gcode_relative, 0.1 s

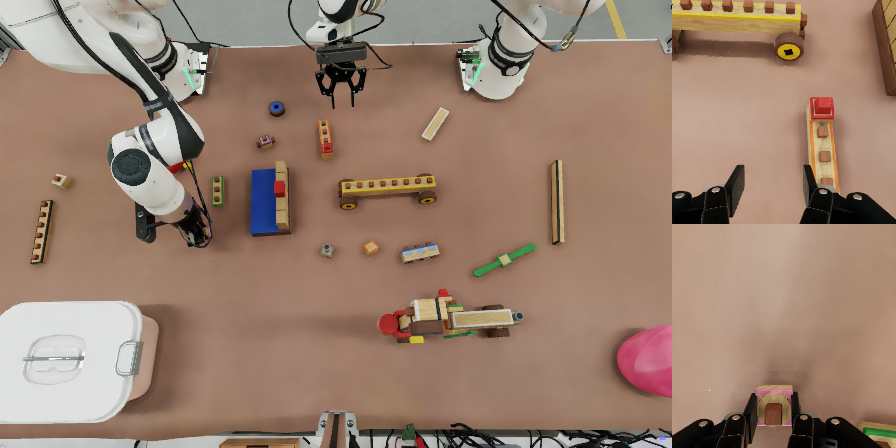R 514 -358 33, 1 -1 -100, -97 -25 -1, 31. L 155 31 116, 50 6 -86, 11 -99 -1, 53. Camera 830 28 933, -35 -2 -94, 0 100 -2

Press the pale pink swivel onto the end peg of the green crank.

T1 G91 G1 X-1.4 Y0.3 Z3.9 A0.0 B0.0 C2.3 S0.4
T2 G91 G1 X0.0 Y0.0 Z0.0 A0.0 B0.0 C0.0 S52.1
